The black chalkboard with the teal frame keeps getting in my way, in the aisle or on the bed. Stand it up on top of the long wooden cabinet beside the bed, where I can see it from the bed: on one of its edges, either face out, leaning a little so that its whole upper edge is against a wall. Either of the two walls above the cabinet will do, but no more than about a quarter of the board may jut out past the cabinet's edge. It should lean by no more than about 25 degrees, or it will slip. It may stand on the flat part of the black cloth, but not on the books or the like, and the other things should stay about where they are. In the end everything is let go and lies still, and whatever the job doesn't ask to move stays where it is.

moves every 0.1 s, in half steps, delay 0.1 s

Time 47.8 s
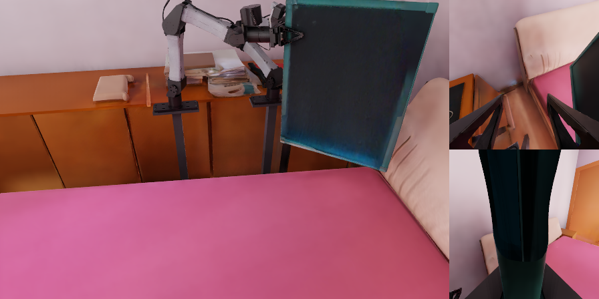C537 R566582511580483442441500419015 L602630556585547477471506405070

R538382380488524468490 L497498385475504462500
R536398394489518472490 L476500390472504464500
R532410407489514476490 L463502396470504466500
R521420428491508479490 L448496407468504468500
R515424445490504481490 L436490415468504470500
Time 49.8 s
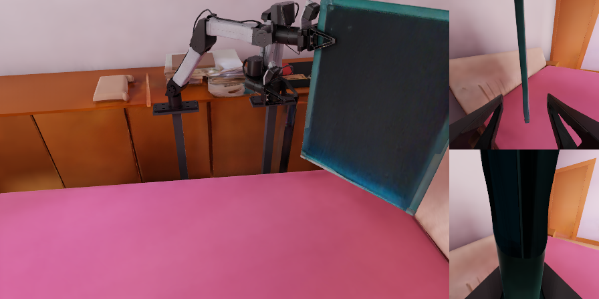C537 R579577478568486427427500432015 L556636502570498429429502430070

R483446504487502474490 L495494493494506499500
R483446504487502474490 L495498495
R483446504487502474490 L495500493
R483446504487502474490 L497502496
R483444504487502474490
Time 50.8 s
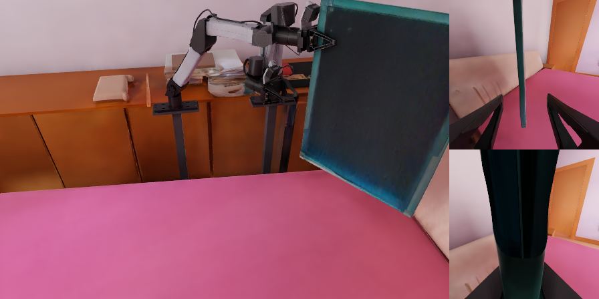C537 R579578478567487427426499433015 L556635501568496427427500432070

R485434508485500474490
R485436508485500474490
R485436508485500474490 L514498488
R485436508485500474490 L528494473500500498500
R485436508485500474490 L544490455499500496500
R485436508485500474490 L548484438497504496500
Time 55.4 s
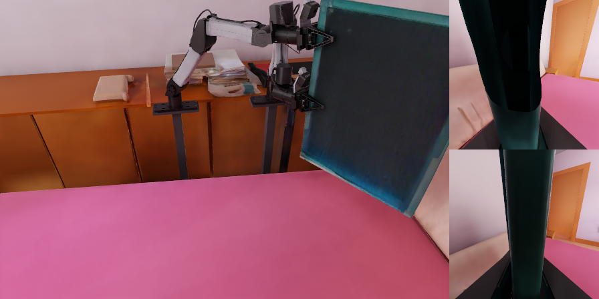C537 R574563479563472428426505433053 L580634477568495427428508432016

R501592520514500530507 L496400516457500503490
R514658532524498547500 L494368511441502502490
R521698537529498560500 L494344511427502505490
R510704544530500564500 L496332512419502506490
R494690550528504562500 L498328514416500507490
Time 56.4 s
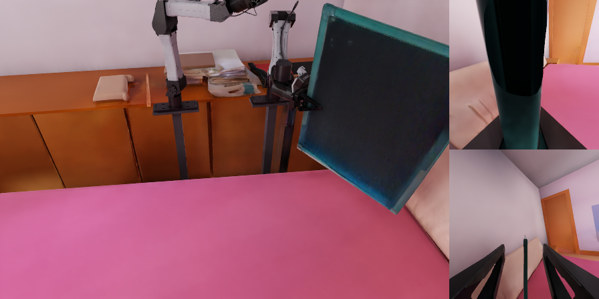C537 R530544508555457428426515434059 L578626482568497426427512432016

R479712415531526569500 L494330622455488508490
R506712410533522569500 L495350630465488508490
R529712415535516569500 L499366631475488507490
R560708427535510569500 L500390611483490506490
R579706436537504569500 L501410589490492503490
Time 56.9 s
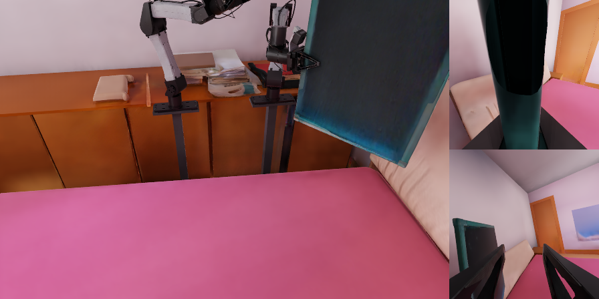C537 R512545502544456422418516445059 L578600508575489434434498425016

R590702441538502567500 L497426556494496501490
R590700443538500567500 L493434535
R590700443538500567500 L488446513492508499490
R590700443538500567500 L486454496488510500490
R588690445536500565500 L486458486484512500490
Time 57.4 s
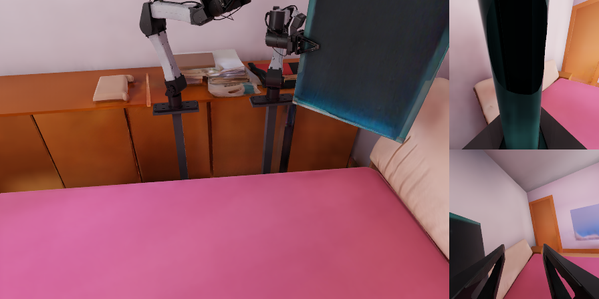C537 R513550501546460421417514445059 L579594519579492440440502420016

R577666453533500559500 L484458482482512502490
R555630467528500550500 L484454484480512501490
R531590482519500537500 L484452484477512503490
R515560492515500526500 L486454484475512503490
R509548493511500522500 L489460489477510503490
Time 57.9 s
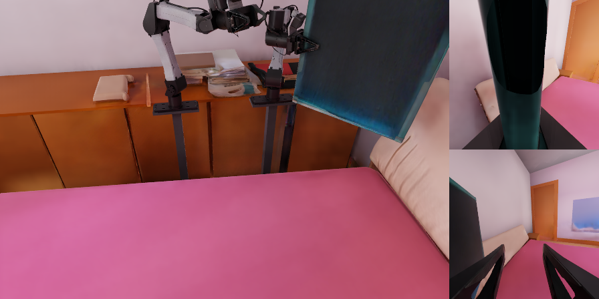C537 R522566496552477418416504446059 L578593517578493438438504421016

R509540495510500517500 L493466493479508503490
R506534497508500515500 L496472499481504504490
R504524499507500511500 L499474504483502504490
R502516498503500506500 L501480506485500504490
R500506500 L503484506488498502490
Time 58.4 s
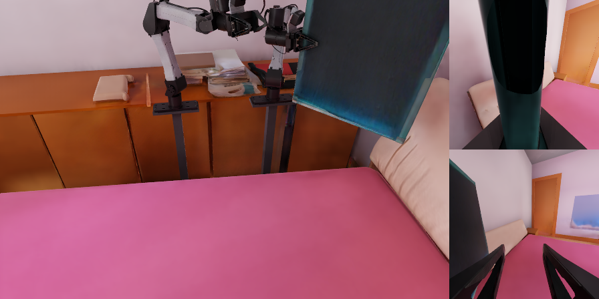C537 R523571495553484417416500446059 L577590516576489436435499424016

L503490504492498503490
R498494500 L501494504
R498494502
R498492502
R498494500
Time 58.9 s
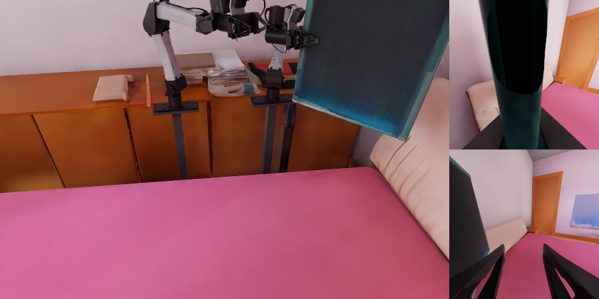C537 R523572495554485417416499446059 L577589516576488436436496424016

R498494500
R498494500
R498494502
R498494502
R498494502
R500494502
R498494502
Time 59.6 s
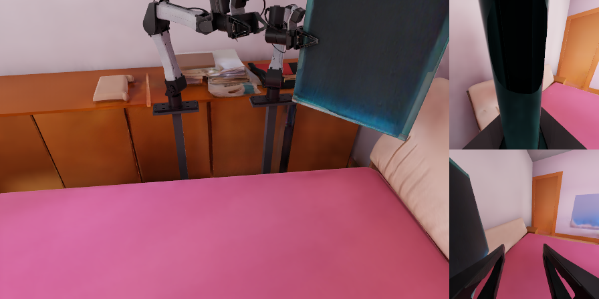C537 R523572495553485417416500446059 L577589517577488437436496423016

R500496500
hold
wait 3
L504492513502498500490
L507482525502496500490
L515466554506490501490
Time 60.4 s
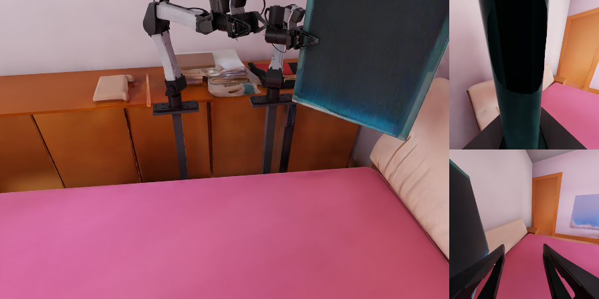C537 R523571495553484417416500446059 L577588517577488437436495423016

L526454580508484501490
L544440615510474501490
L557436636512466502490
L568448648518460500490
L570464646528456500490
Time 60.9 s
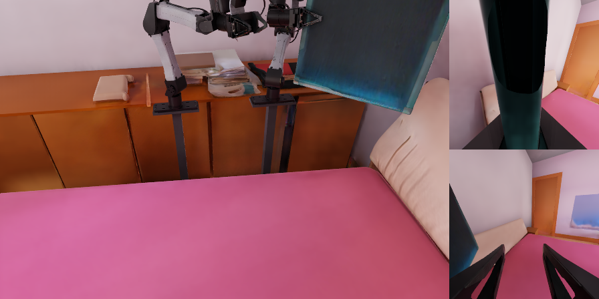C537 R523571495553484417416500446059 L584570539584487448446483418016

L565488633541450493490
L557506618554446489490
L537522587567448482490
L524522564575452479490
L512512536573458479490
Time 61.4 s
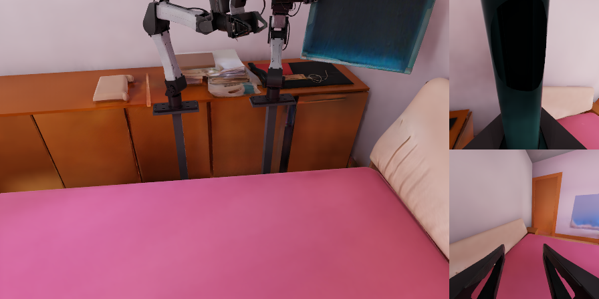C537 R523571495553484417416500446059 L599564579600496491490474404016

L508502517569462479490
L509500493565466480490
L515498478563468482490
L530502455563472484490
L547504431566476488490
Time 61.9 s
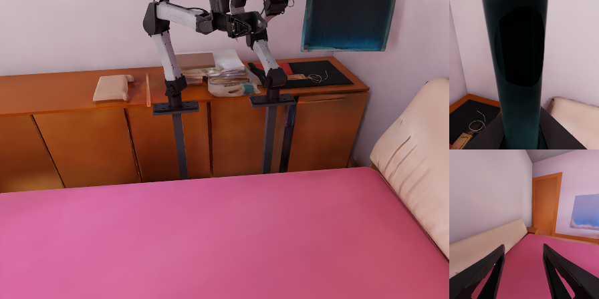C537 R523571495553484417416500446059 L595563604591496541539475411016

L577512407569482495490
L606518395572486503490
L634524400573488509490
L648528418571486515490
L662540446562486516490
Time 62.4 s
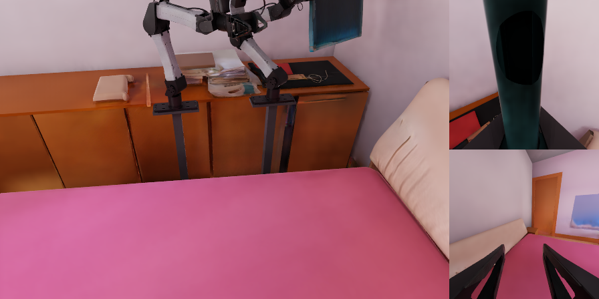C537 R523571495553484417416500446059 L599564607565490576573479435016

L669548473552486519490
L677558507546482520490
L677566531538482521490
L673576551532484520490
L663578563525486521490
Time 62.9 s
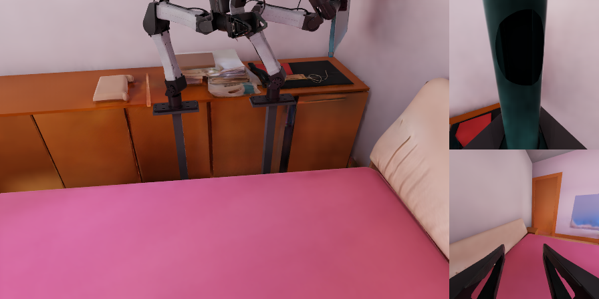C537 R523571495553484417416500446059 L624576616535486593593491464016

L647574577518488516490
L636562588515486512490
L623558596513488508490
L616560602511488507490
L607570605509488511490
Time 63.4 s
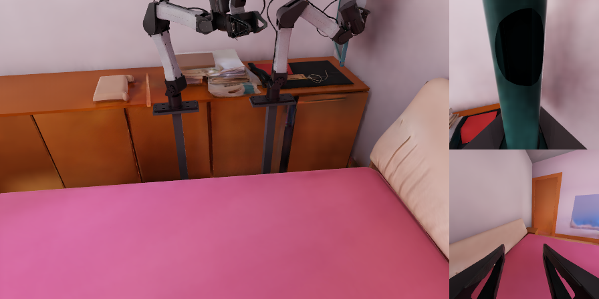C537 R523571495553484417416500446059 L646594636510486599599497489016

L605580608506486515490
L597590611503486521490
L590598614503484525490
L573594604500486528490
L561586593498488530490
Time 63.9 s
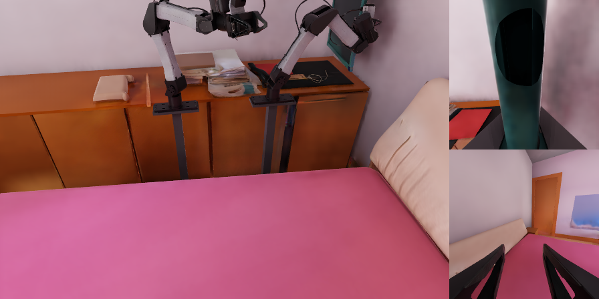C537 R523571495553484417416500446059 L662612659491487599600495508016

L545564570498494532490
L539544553500498530490
L550534535499506536490
L564534522500512544490
L575538516499514552490
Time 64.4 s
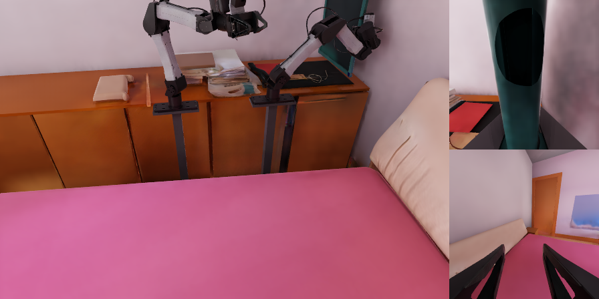C537 R523571495553484417416500446059 L666622669481489598598497519016

L581546516499516558490
L573546515498516560490
L565542512496516560490
L555530509497518558490
L552522507499518554490
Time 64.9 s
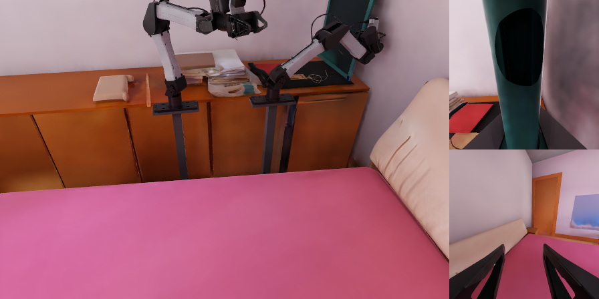C537 R523571495553484417416500446059 L671628671481489598598509520016

L546516506500518546490
L546514506501518542490
L544512506501518538490
L544512506501518536490
L544512506501518536490
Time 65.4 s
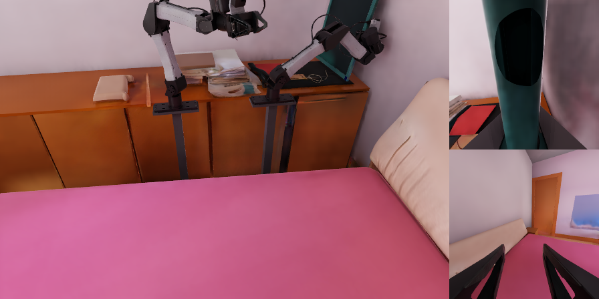C537 R523571495553484417416500446059 L672628671481489598597514520016

L544514506501520536490
L544514506502518534490
L542512505502518533490
L538510505502518529490
L532508504503516523490
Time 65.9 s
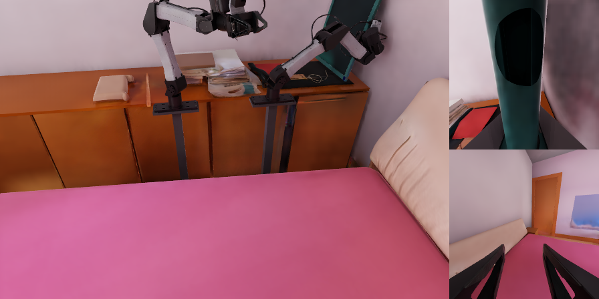C537 R523571495553484417416500446059 L674630671485488598596523517016

L524506503502512516490
L514506502500508512490
L510508501498504512490
L508508501498504512490
L508506501500504512490
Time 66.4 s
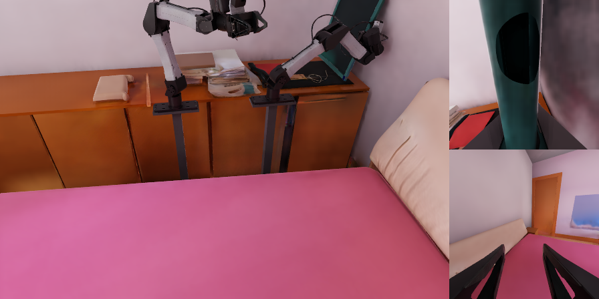C537 R523571495553484417416500446059 L676630672489487599596524514016

L508504499500504512490
L508500499500504512490
L508498497500504512490
L508498499500504512490
L510498499501504510490
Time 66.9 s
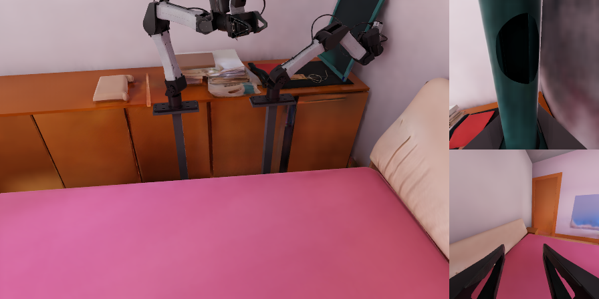C537 R523571495553484417416500446059 L676631672489487599596524514016

L510496497501504510490
L510496497501504510490
L512506498501504510490
L514514498500504512490
L514524498500506512490
L514532498501506510490
L514542498501506510490
L514548498501506510490
L516556498503506510490
L516564498503506510490
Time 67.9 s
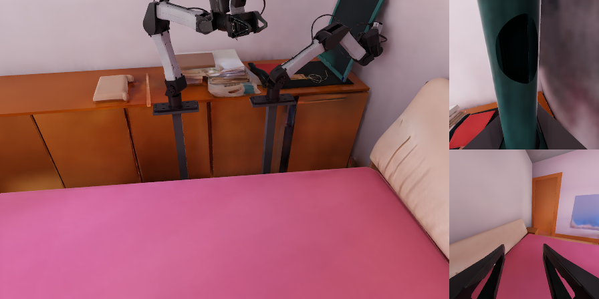C537 R523571495553484417416500446059 L675632672489487599596525514016

L516570498505506511490
L516568500505506511490
L516558500503506508490
L518556500503506508490
L518554500501506506490
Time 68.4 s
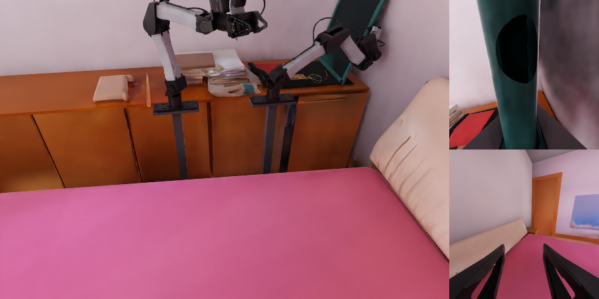C537 R523571495553484417416500446059 L675636671489485598596525514017

L518554500501506506490
L518554500501506506490
L518554502501506506490
L518554500499506506490
L518554502499506506490
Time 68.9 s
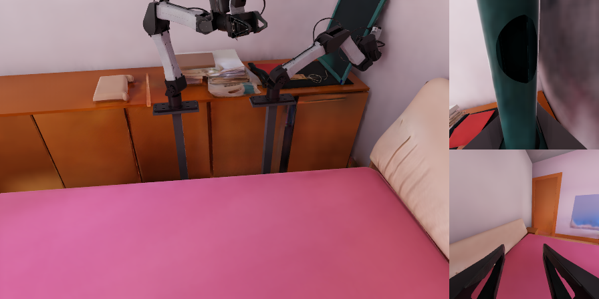C537 R523571495553484417416500446059 L675636671489485598596525515017

L518552502499506506490
L518552502499506506490
L518552502497506506490
L518552502495506505490
L518552502493504505490
L518552502491504505490
L516552502489504505490
L516552502485502504490
L516552500485502504490
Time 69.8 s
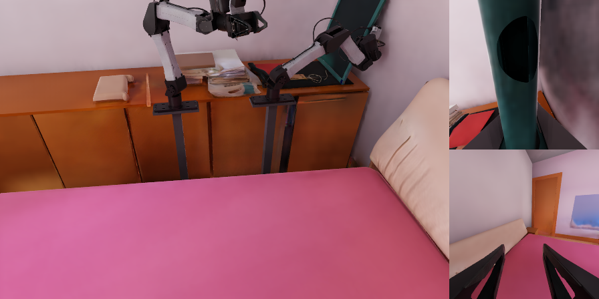C537 R523571495553484417416500446059 L675635672489486598596524514016

L514554498485502506490
L513554496487500506490
L511554493487500508490
L509554493489500509490
L509554493489500509490
